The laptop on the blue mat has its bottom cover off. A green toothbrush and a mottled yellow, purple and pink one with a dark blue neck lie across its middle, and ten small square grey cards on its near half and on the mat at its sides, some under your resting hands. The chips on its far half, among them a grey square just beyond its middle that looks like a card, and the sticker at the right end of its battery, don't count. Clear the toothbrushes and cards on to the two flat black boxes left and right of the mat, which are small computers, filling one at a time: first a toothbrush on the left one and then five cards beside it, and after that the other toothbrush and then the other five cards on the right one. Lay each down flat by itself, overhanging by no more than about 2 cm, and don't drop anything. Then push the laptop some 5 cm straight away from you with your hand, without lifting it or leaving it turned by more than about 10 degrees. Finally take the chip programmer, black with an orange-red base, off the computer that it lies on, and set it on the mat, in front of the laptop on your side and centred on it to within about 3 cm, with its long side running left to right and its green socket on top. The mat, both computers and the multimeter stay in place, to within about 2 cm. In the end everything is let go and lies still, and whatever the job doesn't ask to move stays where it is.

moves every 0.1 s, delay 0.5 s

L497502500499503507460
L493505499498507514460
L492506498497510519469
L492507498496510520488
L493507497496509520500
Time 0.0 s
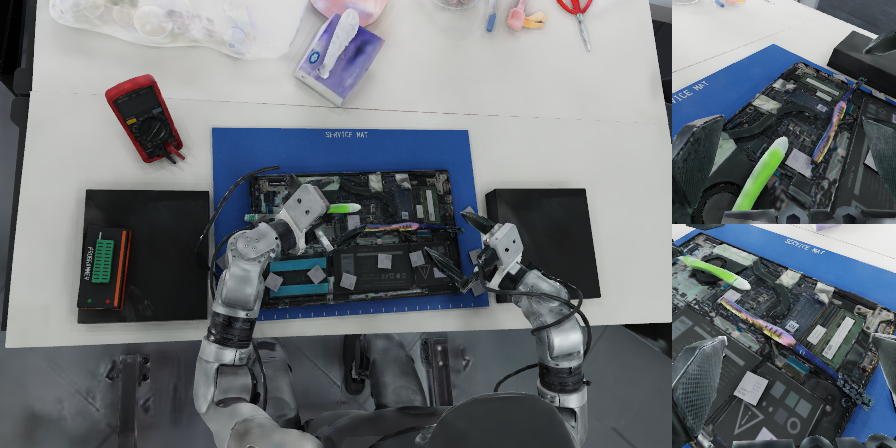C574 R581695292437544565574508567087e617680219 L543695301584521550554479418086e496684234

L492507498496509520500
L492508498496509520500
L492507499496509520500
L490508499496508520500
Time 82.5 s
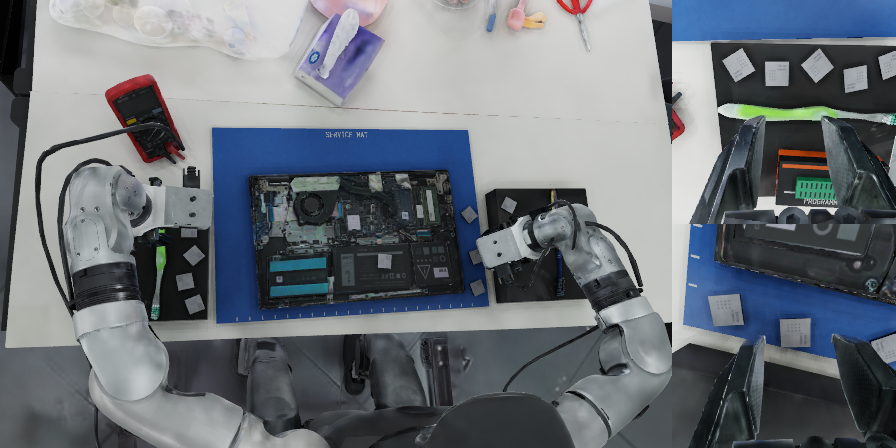C574 R603707284473596491468501595040e624648244 L476688287527596500503499400034e476638243

hold
hold
hold
hold
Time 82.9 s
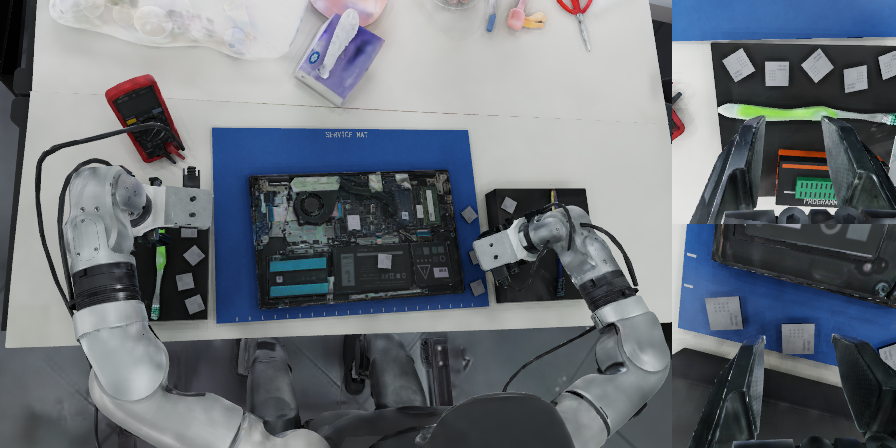C574 R603710284473596490467501595040e624649245 L476688287527596500503499400034e476638243

hold
R500499502
R499500502
hold
hold
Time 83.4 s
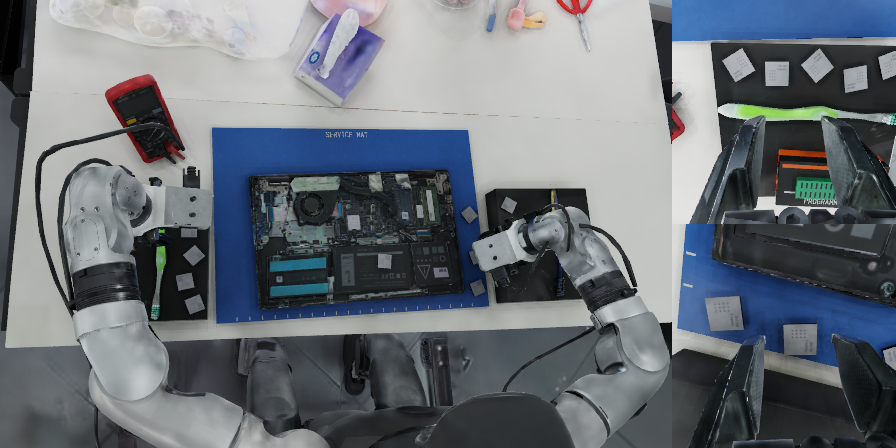C574 R603710284474596490467501595040e624649245 L476688287527596500503499400034e476638243

hold
hold
R501504501
R501507501
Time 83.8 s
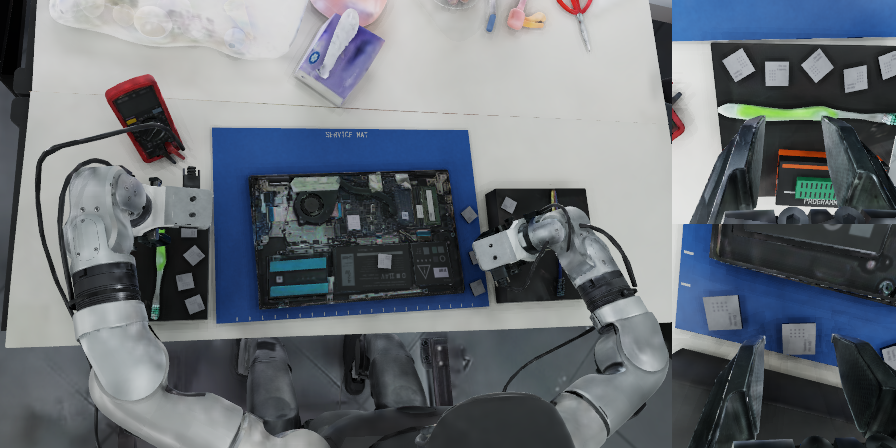C574 R603710284473596490467500595040e624650245 L476688287527596500503499400034e476638243

R501509501
R501509501
R501507500500501500500
R501507499
R501508498
R501508499
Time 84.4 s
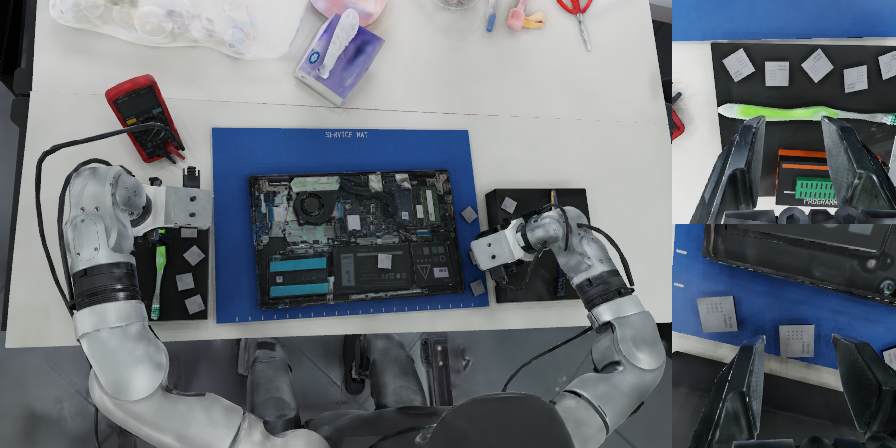C574 R603712284473596491468500595040e623651245 L476688287527596500503499400034e476638243

R501505498499499499461
R501503499499500499461
R500504499500500499474
R500504499500500499479
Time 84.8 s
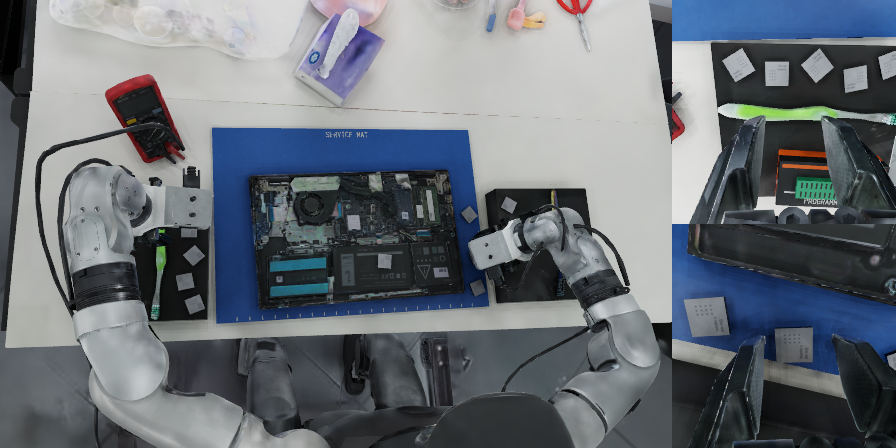C574 R603714285473596492469499595040e623652246 L476688287527596500503499400034e476638243

R500503499500500500479
R501503499500500499479
R500504499
R500504499
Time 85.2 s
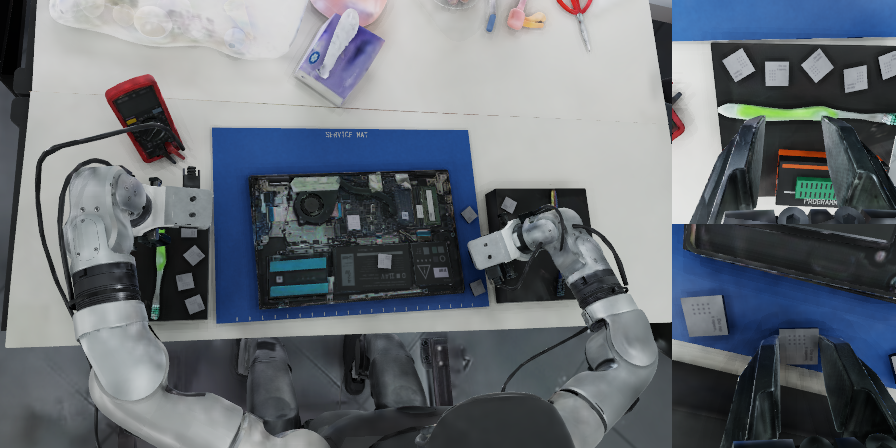C574 R603715285473596491468500595022e623652246 L476688287527596500503499400034e476638243

R501503499
R500503499
R500504499
R501504499
R501504499
R500503499
R500493499500502500490
R500483498500503500490
R499474498499510500490
R496470500499517501490
R498473500499522501490
R499476500499522502490
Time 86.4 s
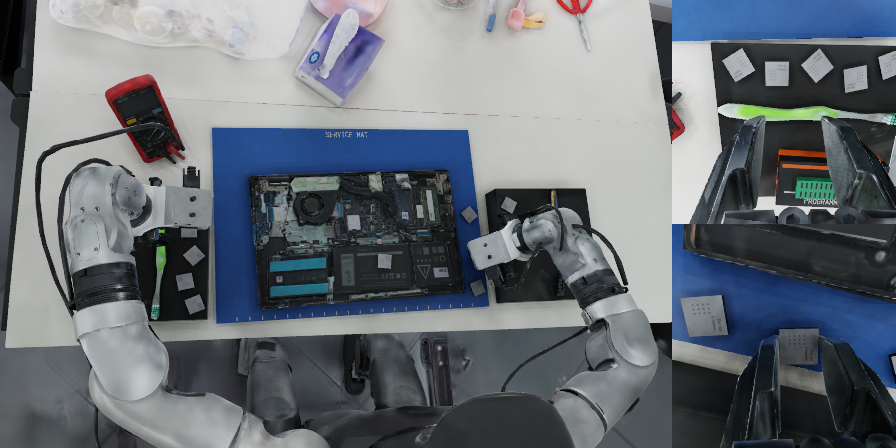C574 R604715285473596492469499595022e623652245 L476688287527596500503499400034e476638243

R504480502500522502490
R509483504500522501490
R513489505500522501490
R517493507501523501490
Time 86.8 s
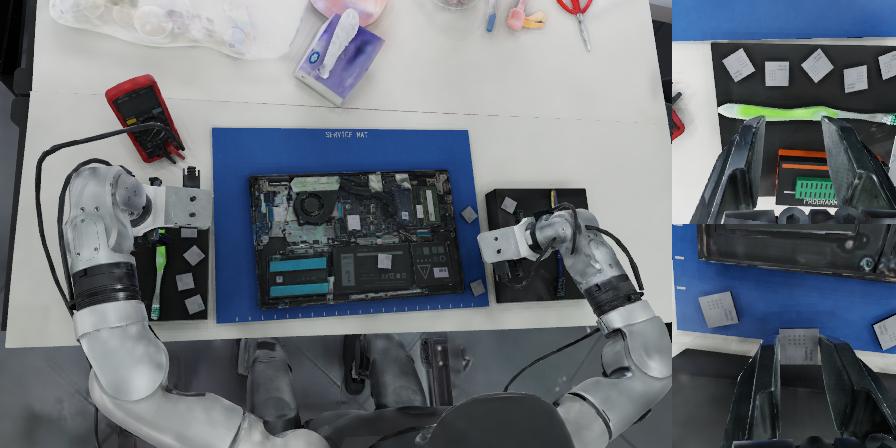C574 R605707285474596496483499599022e625647243 L476688287527596500503499400034e476638243

R519498507501522501490
R520502506500521501490
R515503504500516501490
R510505503500512500490
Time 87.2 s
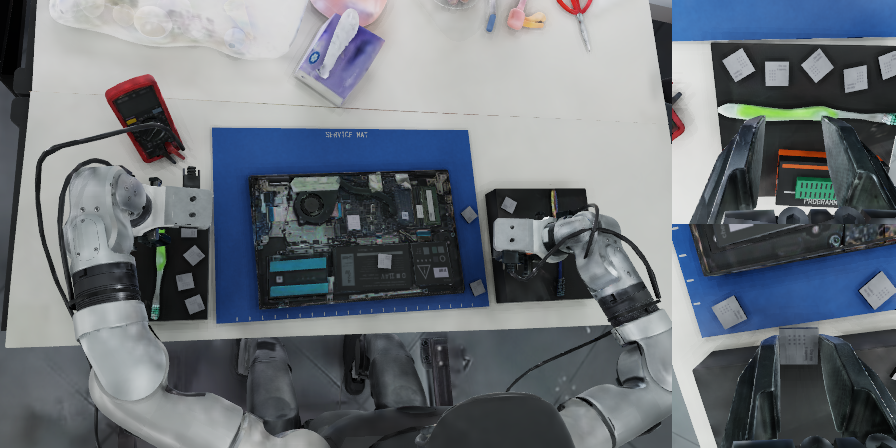C574 R608701285473596502510500599022e627644240 L476688287527596500503499400034e476638243

R506506502500508500490
R506507502500507500490
R505507502500506501490
R504505501500505501490
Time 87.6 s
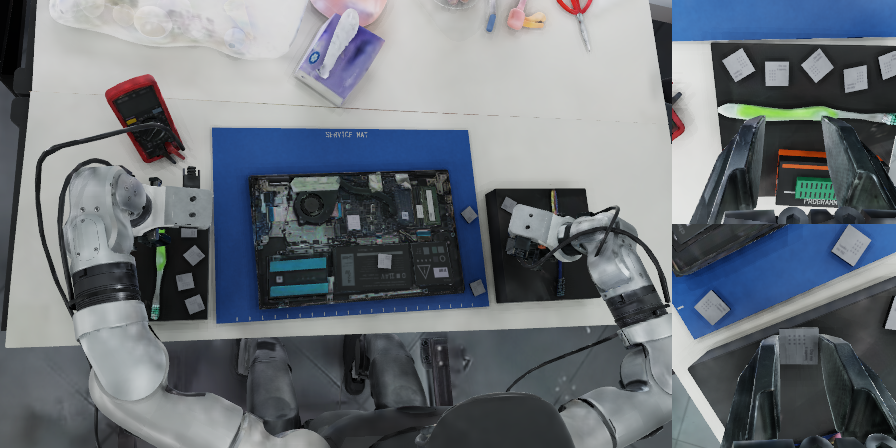C574 R614700288474596509534500594022e627643239 L476688287527596500503499400034e476638243

R502506501500503501490
R501506501
R501506501
R500503500500500500514
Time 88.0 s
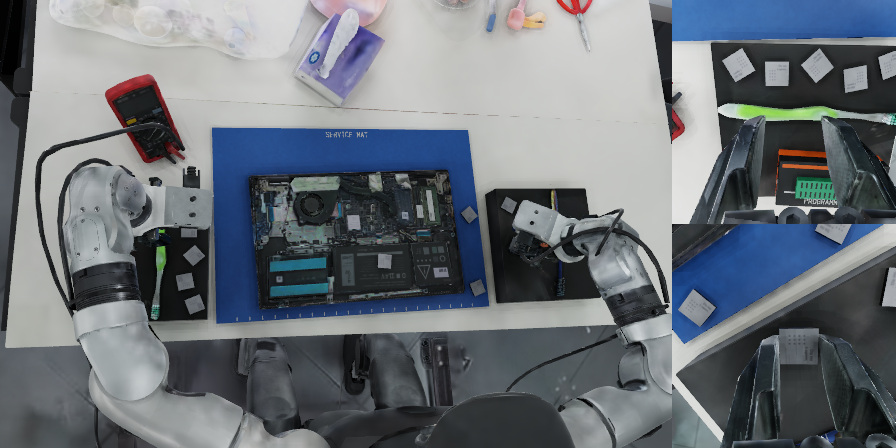C574 R617703288476596512543500590022e627644239 L476688287527596500503499400034e476638243

R500501500500500500514
R500500500500500500511
hold
hold
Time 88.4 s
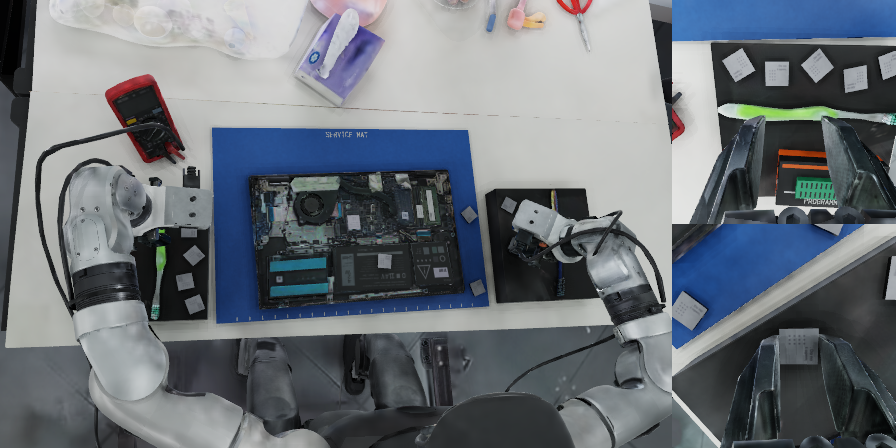C574 R617705289476596513547500589022e627645239 L476688287527596500503499400034e476638243

hold
hold
hold
hold
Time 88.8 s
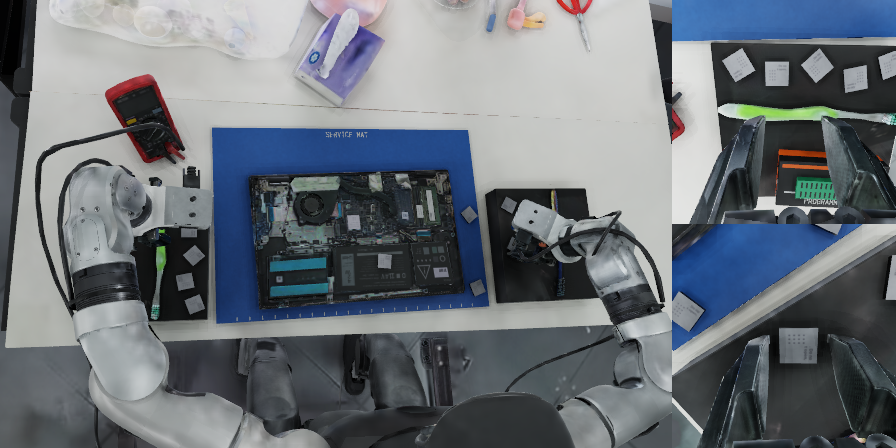C574 R618705289476596513547500588035e627645239 L476688287527596500503499400034e476638243

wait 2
R499492498500499500506
R498483497500497500506
R494482492500491500500
R489485487500485500500
R487493484500480500500
R486498484500478500500
R487503484500477500500
R488505483500477499500
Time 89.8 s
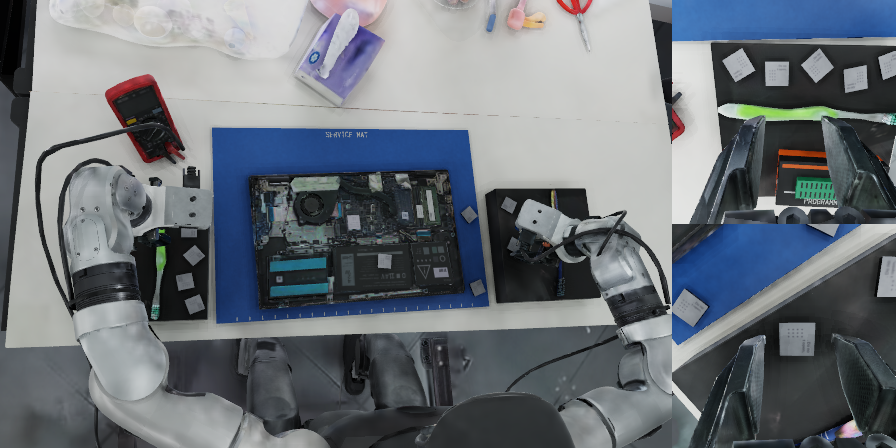C574 R618702288476596513545499589040e628644239 L476688287527596500503499400034e476638243

R489505483500477499500
R489505483500477499500
R489506483500477499500
R489508483499477499500
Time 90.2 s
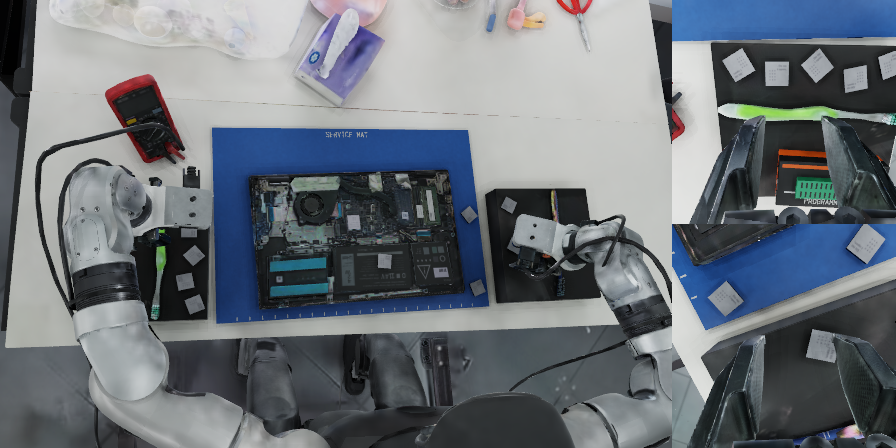C574 R613699284472596508525499597040e629641236 L476688287527596500503499400034e476638243

R490511484499478499500
R492513486499481499500
R494512489499485500500
R496511492500490500500
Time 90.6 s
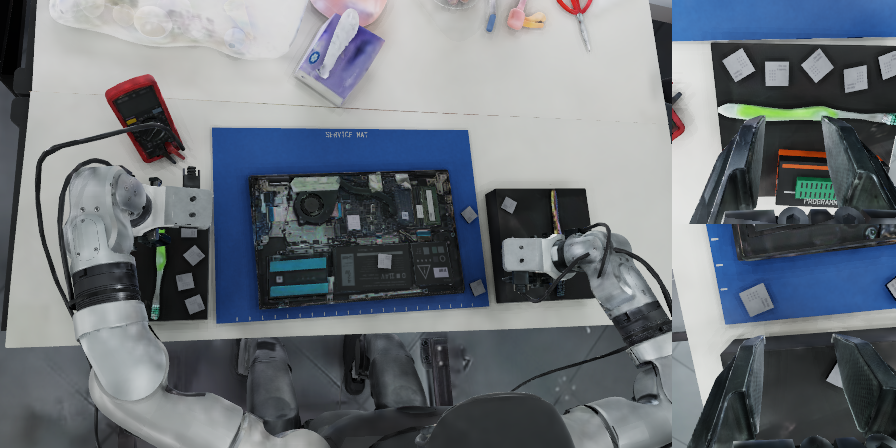C574 R609701278471596501498499600040e629641234 L476688287527596500503499400034e476638243

R498511495500494500500
R500511496500496499500
R499510497499496499500
R501508497499497499500
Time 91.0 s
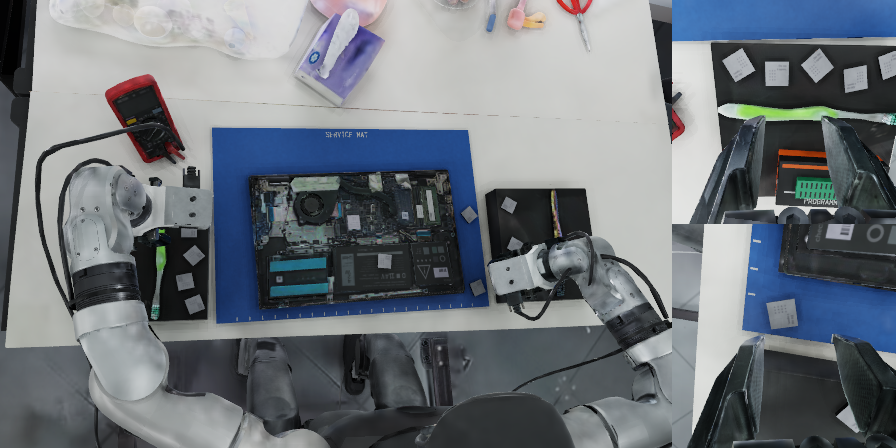C574 R605704273472596493474499597040e629642234 L476688287527596500503499400034e476638243

R501508497
R502509498
R501508498
R501505498
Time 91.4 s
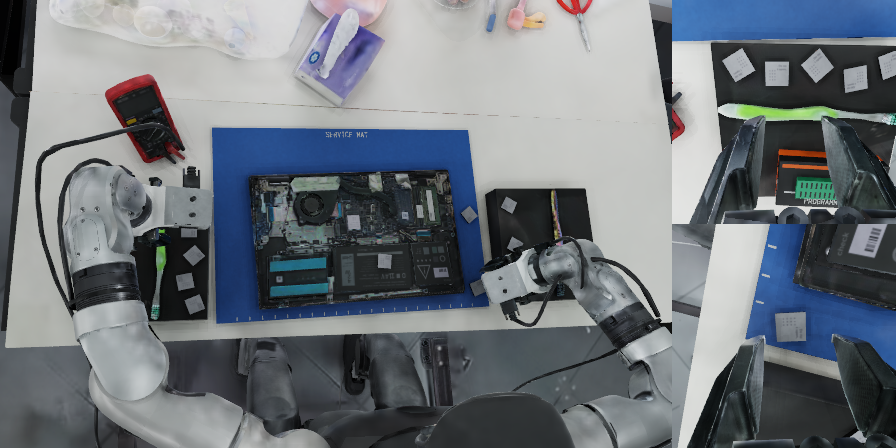C574 R604707272473596491466499594040e629643235 L476688287527596500503499400034e476638243

R501503498
R501502498
R502502498
R501502498
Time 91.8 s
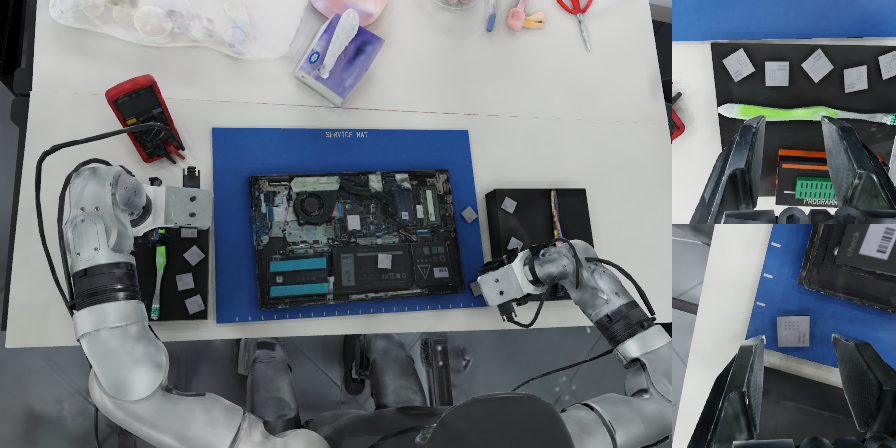C574 R604709271473596490464500593040e629644235 L476688287527596500503499400034e476638243

R501502499
hold
hold
hold
hold
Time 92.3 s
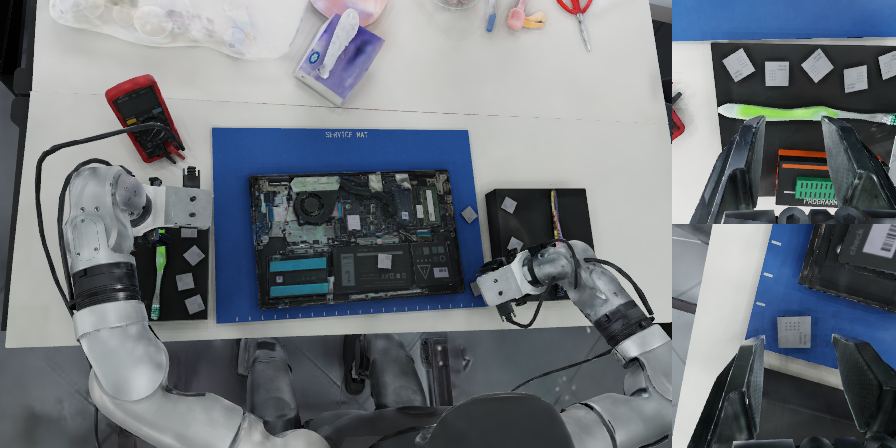C574 R604710271473596490464500593040e629645235 L476688287527596500503499400034e476638243

hold
R500504500
R500507500
R501509500
R501509501
R501506501
R501506501
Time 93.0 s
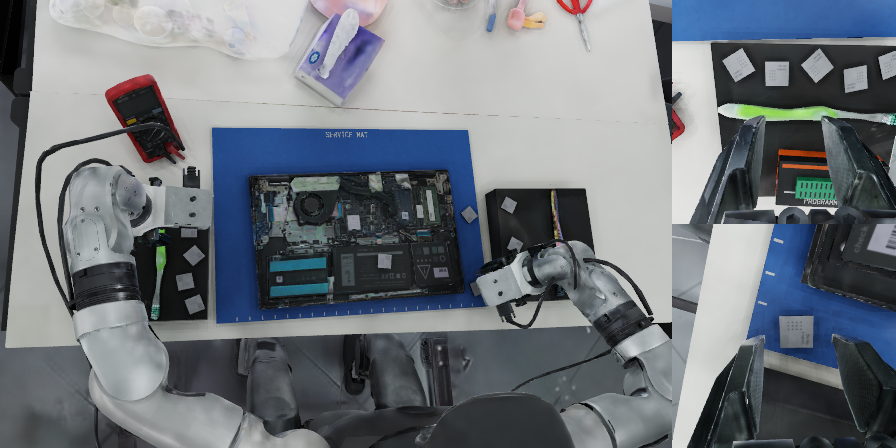C574 R604710271474596490464500593040e629645235 L476688287527596500503499400034e476638243

R501506500
R501506500
R501503500500501500460
R501503500500501500460
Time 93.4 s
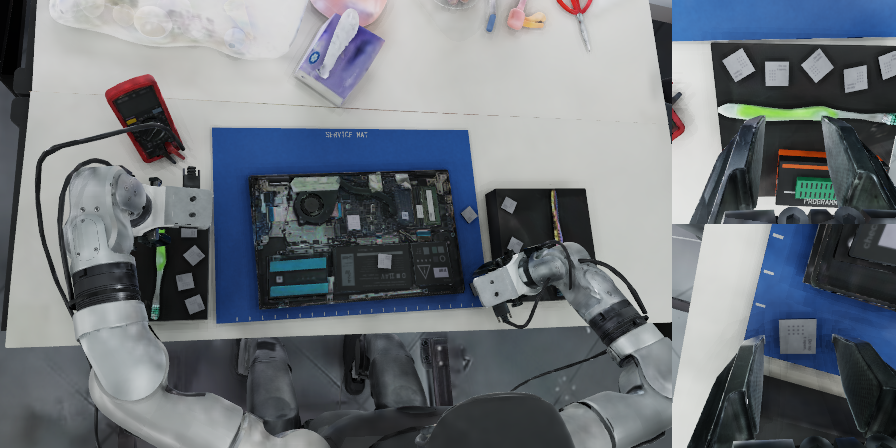C574 R604713271473596490464500593040e629646236 L476688287527596500503499400034e476638243

R501503499500501499474
R501503499500501499479
R501503499500501499479
R501503499500501499479
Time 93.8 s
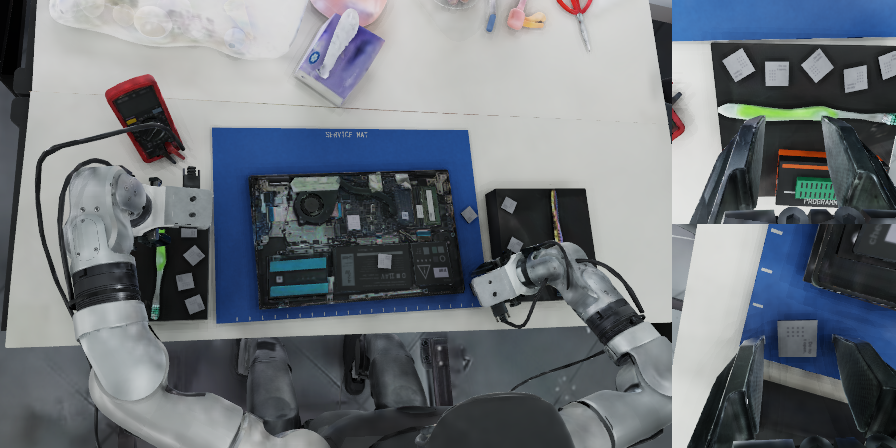C574 R604715271473596490463500593033e628647236 L476688287527596500503499400034e476638243

R501503499
R501503499
R501503499
R501503499
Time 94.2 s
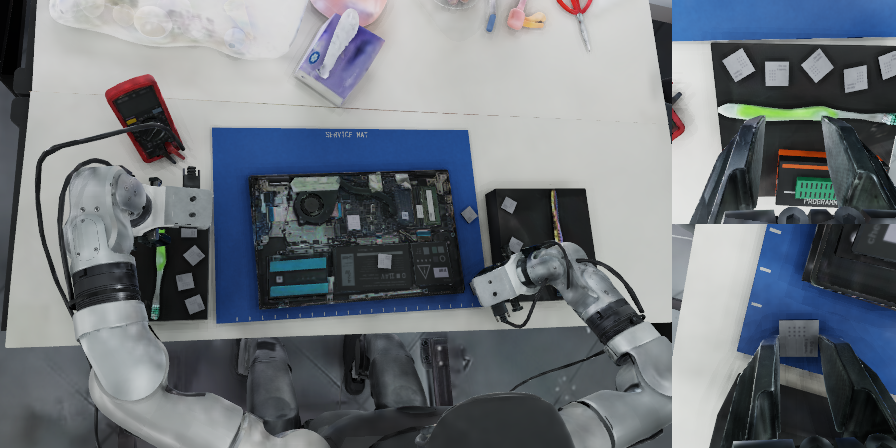C574 R604715271473596490464500593022e628647236 L476688287527596500503499400034e476638243

R501503499
R501503499
R501503499
R501503499
R501494499500502500490
R501485499500503500490
R499476499499510500490
R497471501500516501490
R497473501500520501490
R498477500500520502490
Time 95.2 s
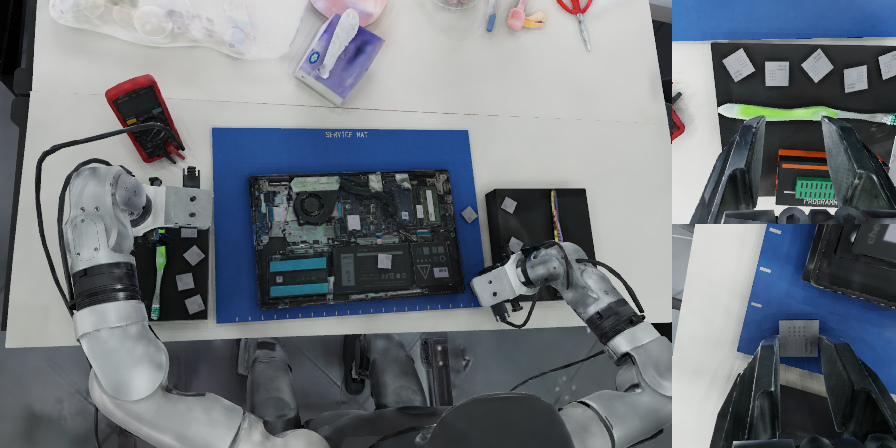C574 R604715271474596490464499593022e629647236 L476688287527596500503499400034e476638243

R501480501501521502490
R505482501501521501490
R509485502501521501490
R511489501500521501490
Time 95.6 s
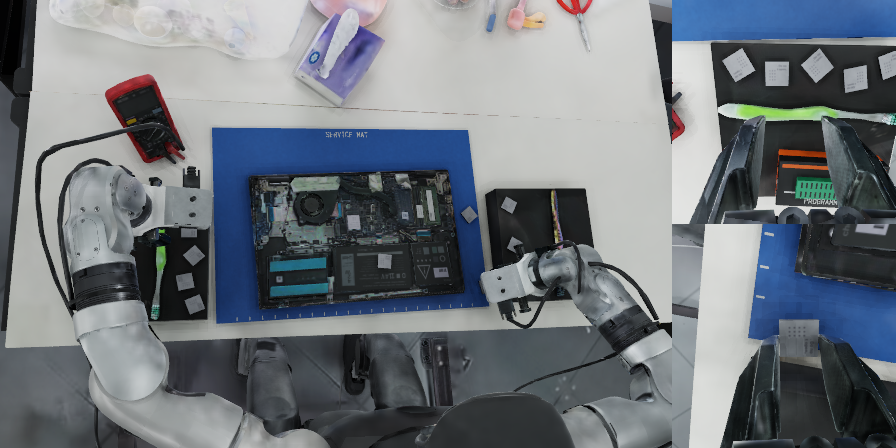C574 R606708271474596494477500597022e630642233 L476688287527596500503499400034e476638243

R515493501501521501490
R517497500500521501490
R517501499500520501490
R517504500500519501490
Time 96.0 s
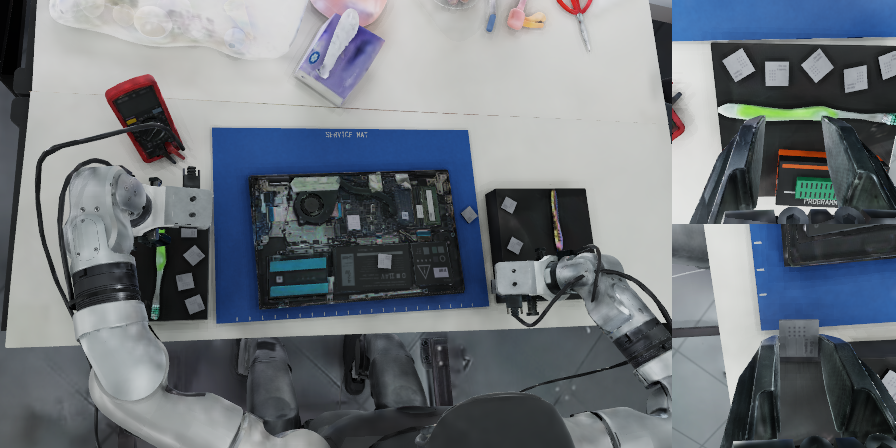C574 R608702271473596500502500600022e630637229 L476688287527596500503499400034e476638243

R514504499500515500490
R510506499500511500490
R508507499500508500490
R507508499500507500490
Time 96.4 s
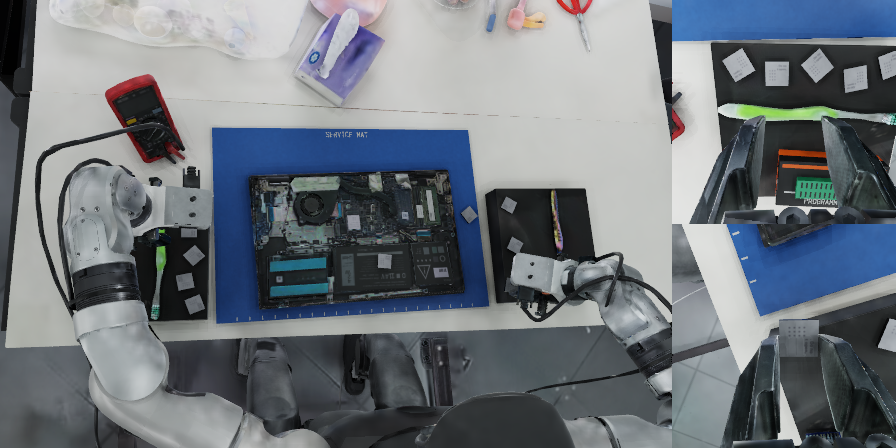C574 R613700271474596507526500597022e630634226 L476688287527596500503499400034e476638243

R505507500500507501490
R503505500500505501490
R502505499
R502507499
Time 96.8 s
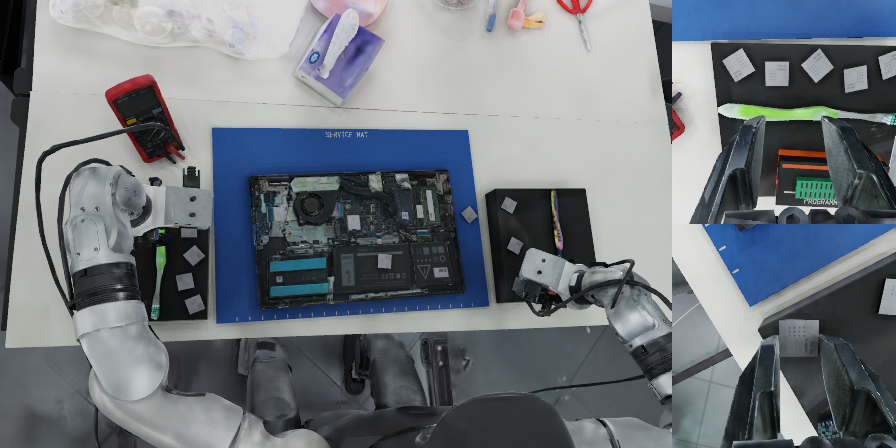C574 R617701271475596512541499591022e630634225 L476688287527596500503499400034e476638243

R501505499
R501503500499500500514
R501501500499500500514
R502500499500501500512
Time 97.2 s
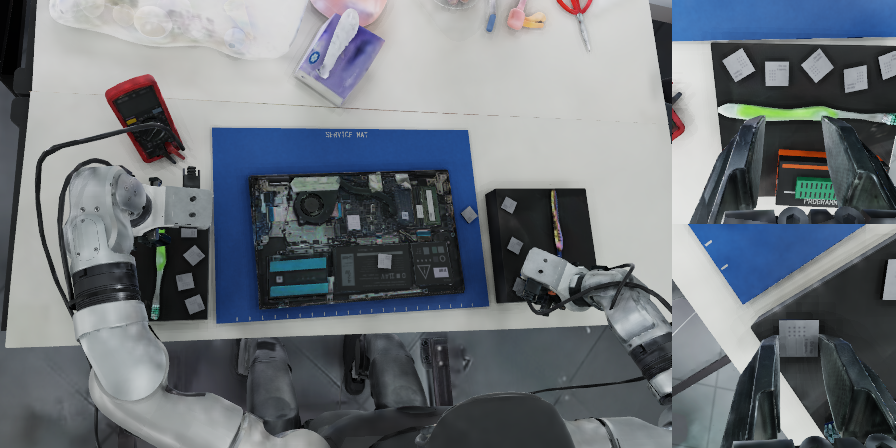C574 R619704271475596514546499589022e630634225 L476688287527596500503499400034e476638243

R502499500
hold
hold
hold
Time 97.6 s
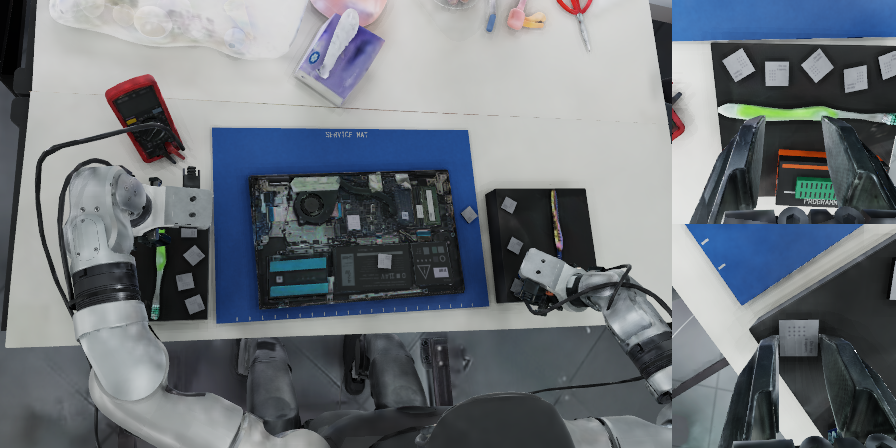C574 R619705271475596513547500588029e630635226 L476688287527596500503499400034e476638243

hold
hold
hold
hold
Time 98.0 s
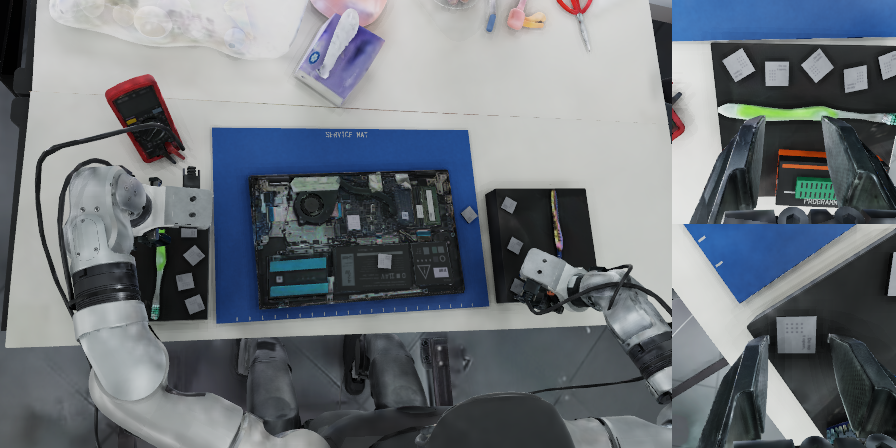C574 R619705270475596514547499588035e630635225 L476688287527596500503499400034e476638243

R500492501499500499506
R499483503499501499506
R494480514499504498500
R490482523499506498500
R486491531498509497500
R488498535497512495500
R492502535497514493500
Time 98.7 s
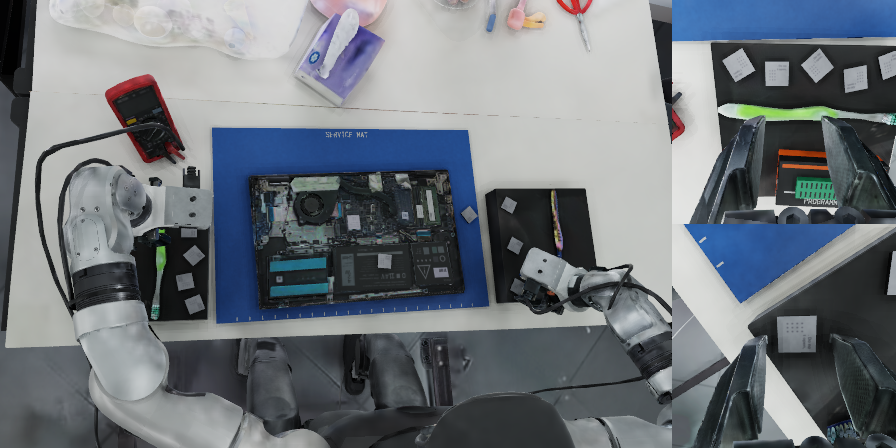C574 R619704271476596513548500588039e630635226 L476688287527596500503499400034e476638243

R492502535497515493500
R494502536497516493500
R494503531497514494500
R496503531498514493500
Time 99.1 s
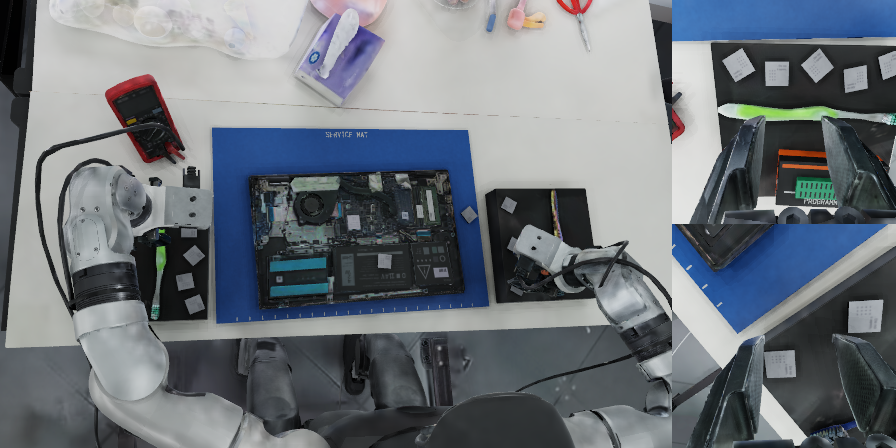C574 R612700280478597512554502584041e628639234 L476688287527596500503499400034e476638243

R496502530498512494500
R494501525499508496500
R502504519500508495500
R501506517500506496500
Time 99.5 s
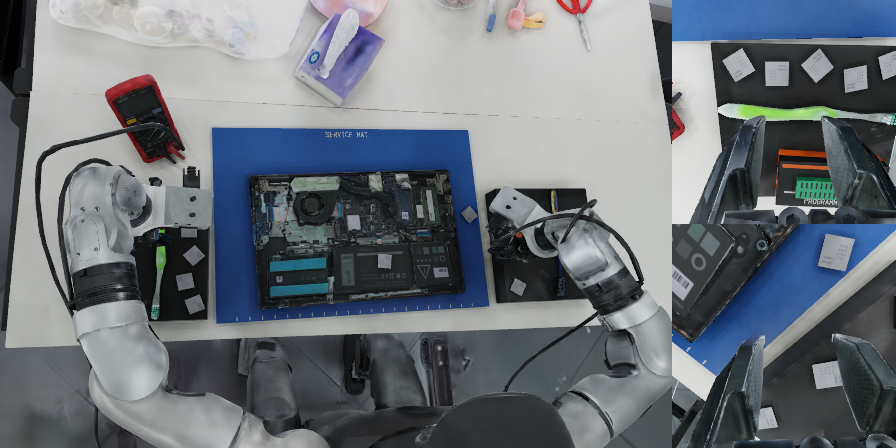C574 R607701290484598510565502576041e623644247 L476688287527596500503499400034e476638243

R497506517501504497500
R502501513502503497500
R502501509502502498500
R501502508502501498500
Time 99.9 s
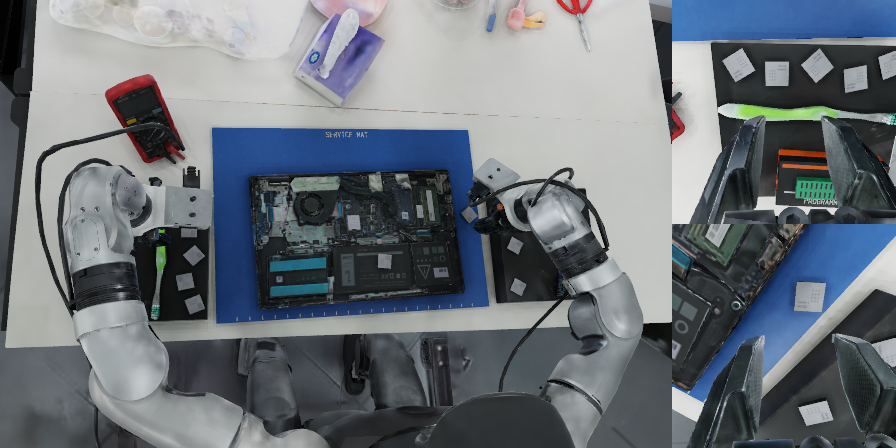C574 R604703299490599508574502567041e613647256 L476688287527596500503499400034e476638243

R499504508
R500505507
R501502506
R500502506
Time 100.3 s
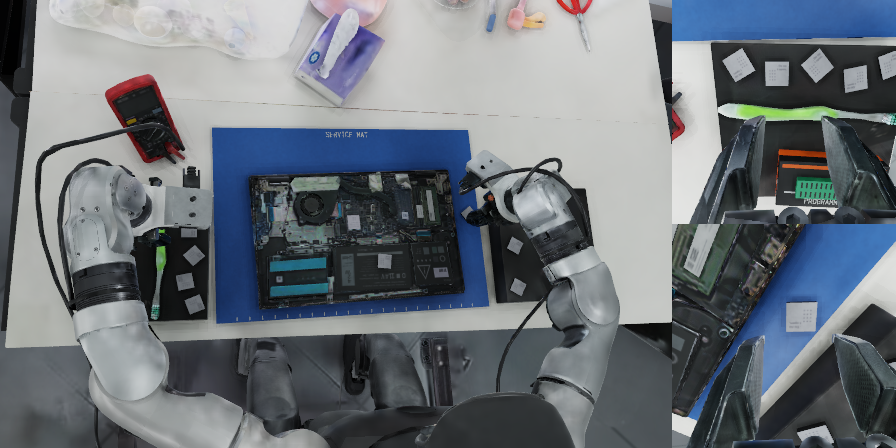C574 R603707302492599507578502563041e608649260 L476688287527596500503499400034e476638243

R500503505
R500502505
R501499505
R500497505
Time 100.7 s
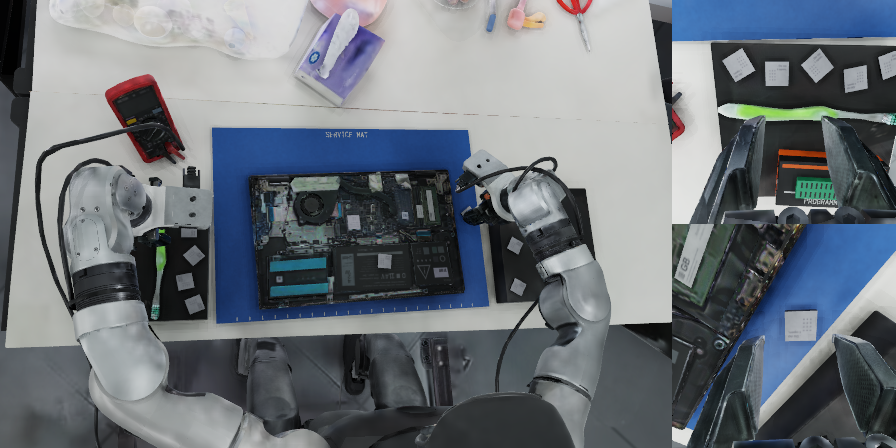C574 R602709303492599507579502562041e606650261 L476688287527596500503499400034e476638243

R500496505
R500496504
R500496504
R499496504
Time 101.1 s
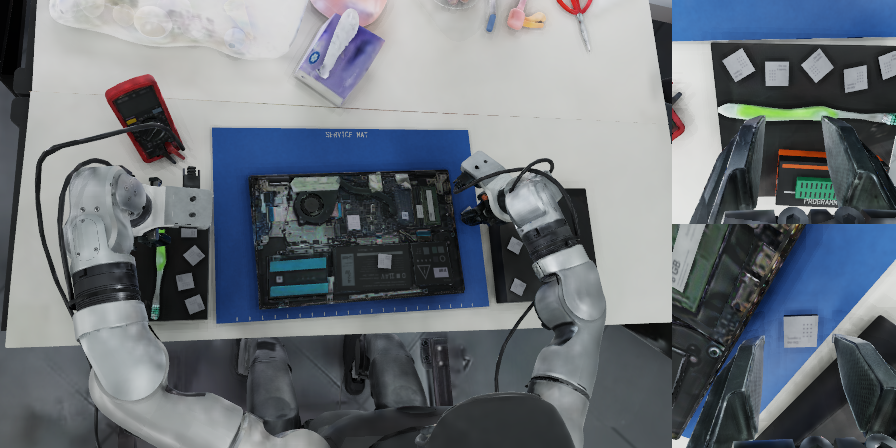C574 R602711303492599507579502562041e605651261 L476688287527596500503499400034e476638243

R499497503
R500498502
hold
hold
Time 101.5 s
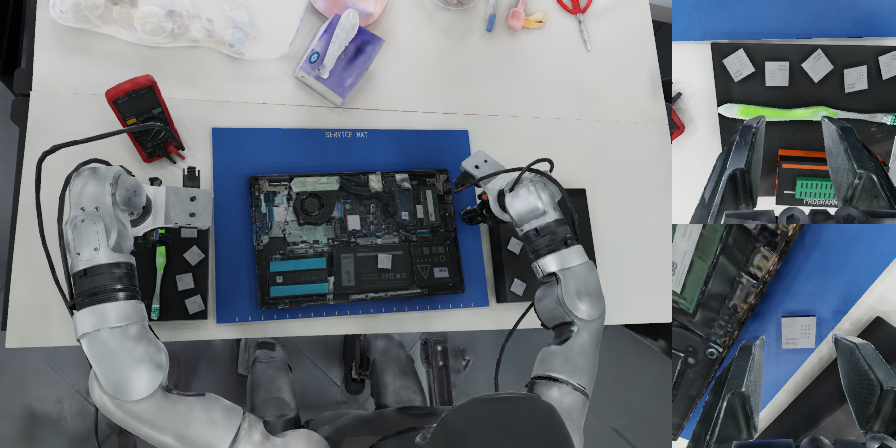C574 R602711303493599507579501562041e605651261 L476688287527596500503499400034e476638243

hold
hold
R500504499
R500508499
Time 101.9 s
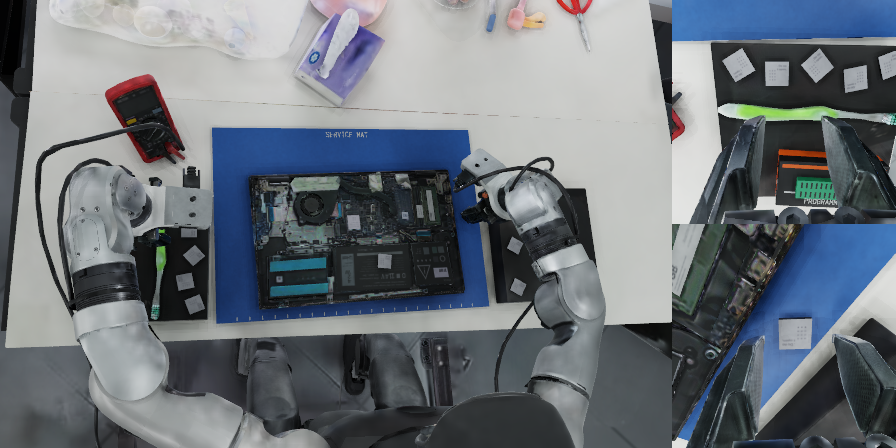C574 R602710304493599509578500562041e605651261 L476688287527596500503499400034e476638243

R500510498499500499500
R500511498
R502508498
R503509498
R502509498
R502509498
R502506498500501500460
R501504498500501500460
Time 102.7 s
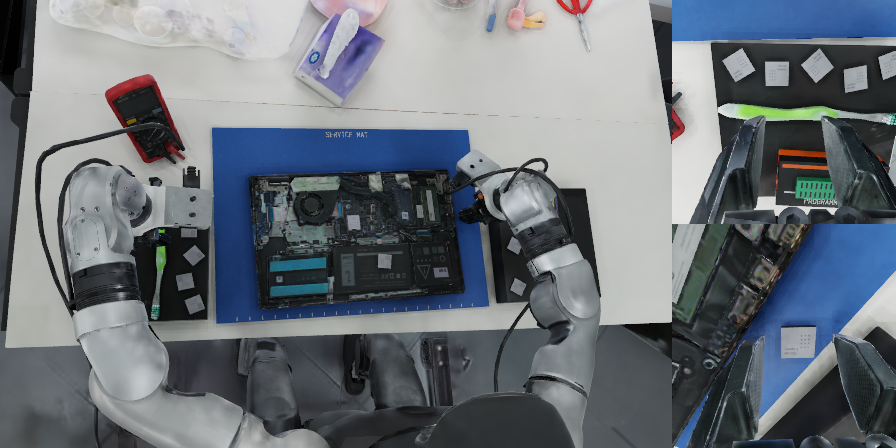C574 R602712304494599509578499563041e604652261 L476688287527596500503499400034e476638243

R501503498500501500474
R501503497499501501479
R501503497499501501479
R501503497499501501479
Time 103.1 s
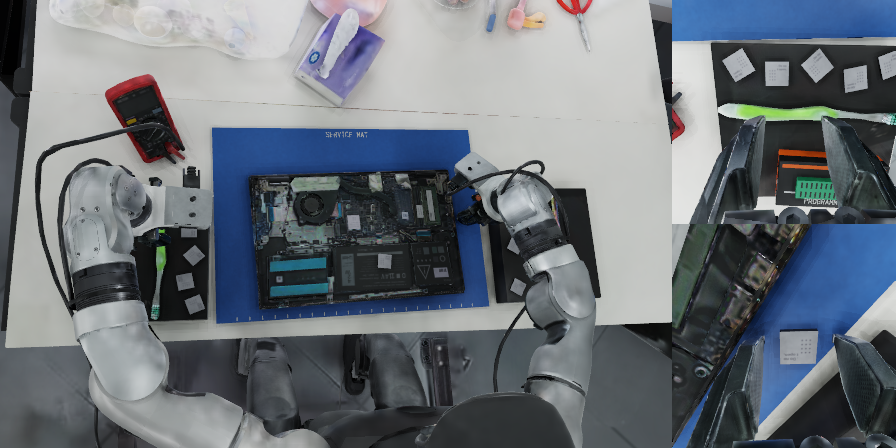C574 R602715304494599508578499563034e603653261 L476688287527596500503499400034e476638243

R501503497
R501503497
R501503497
R501502498
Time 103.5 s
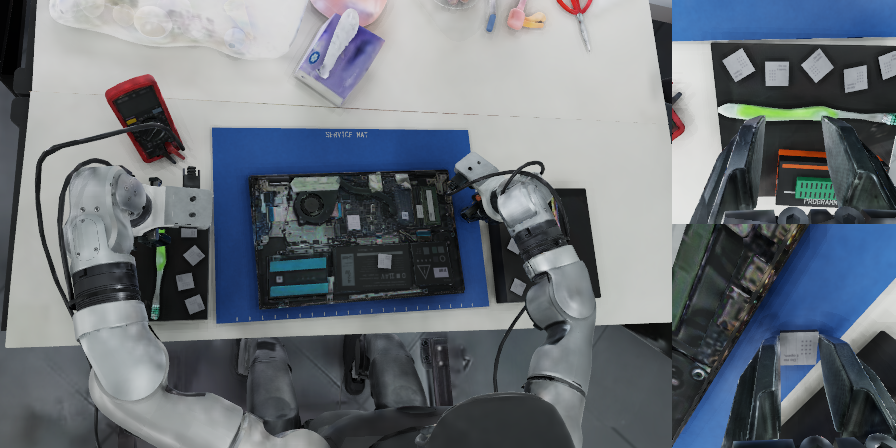C574 R602715304495599509578498563022e604654261 L476688287527596500503499400034e476638243

R501502498
R501503498
R501502498
R501502498
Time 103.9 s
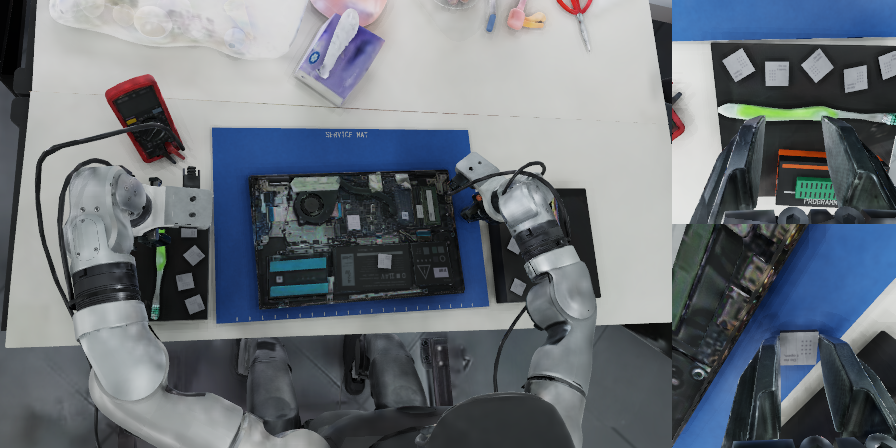C574 R602715304494599510578499563022e604653261 L476688287527596500503499400034e476638243

R501492498
R501481498
R501466498499496500490
R500455502501492500490
R511462498501489500490
R522474494500489499490
R533485492501488500490
R531491494501488500490
R524495497502490500490
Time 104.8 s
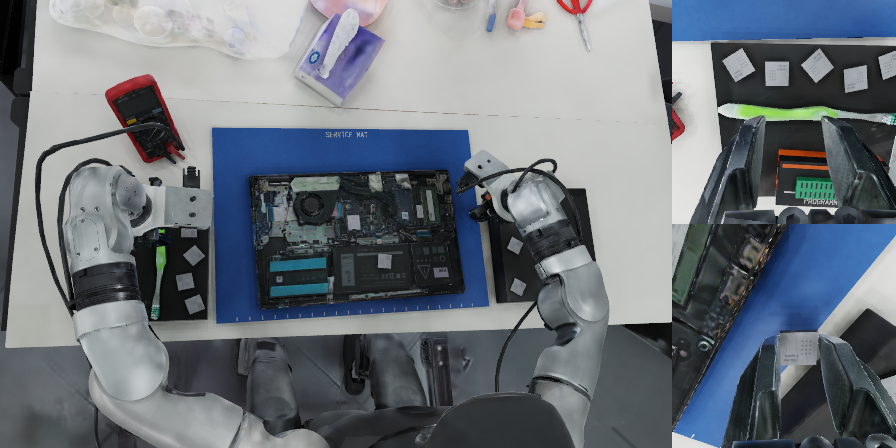C574 R604708303494600508578499563022e607650260 L476688287527596500503499400034e476638243

R518499498501492500490
R519500498501495500490
R518500499501496500490
R512499500501497500490
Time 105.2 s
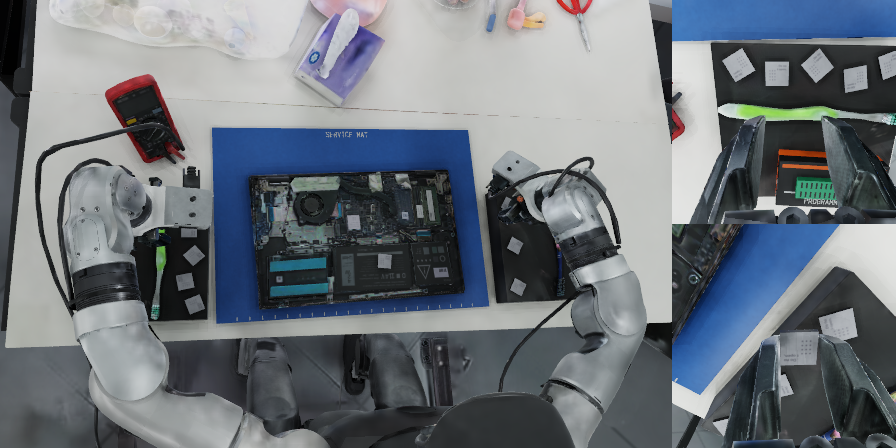C574 R613700300494600507571500571022e613644256 L476688287527596500503499400034e476638243

R508501501
R506503501501498500490
R506504501
R505504502
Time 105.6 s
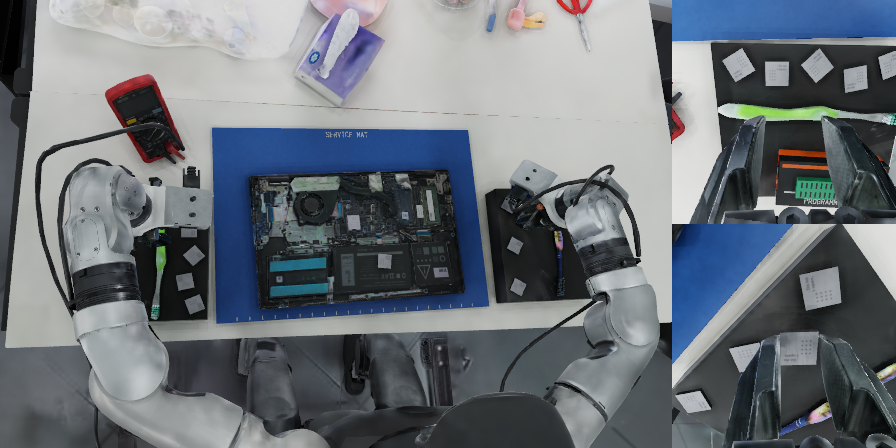C574 R621701299493600506564500577022e617644253 L476688287527596500503499400034e476638243

R503502503502498500490
R502502503
R501502504
R501501504
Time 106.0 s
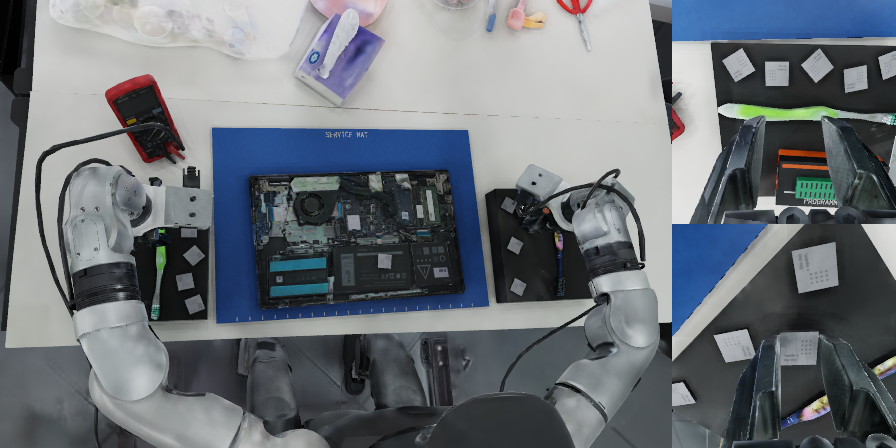C574 R623703298492600505563501578022e618645253 L476688287527596500503499400034e476638243

R500499504502500500515
R499499503501500500515
R499498503501500500512
R499498502
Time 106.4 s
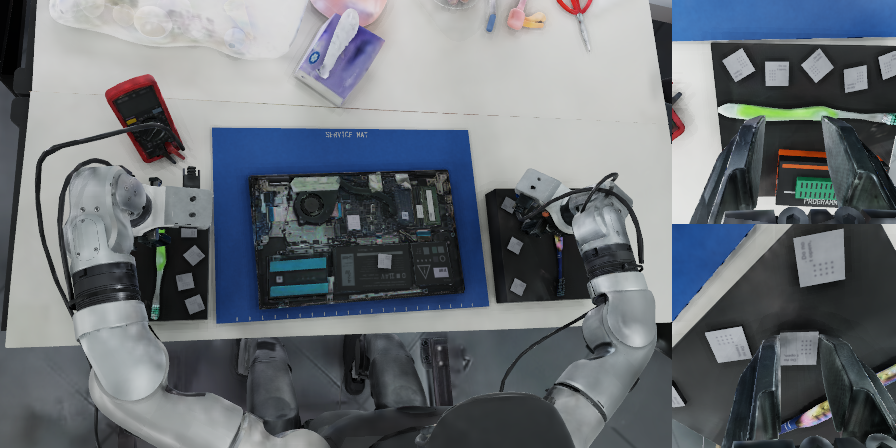C574 R625705297492600505561501579022e618646253 L476688287527596500503499400034e476638243

R499498502
R499498503
R499498502
R499498502
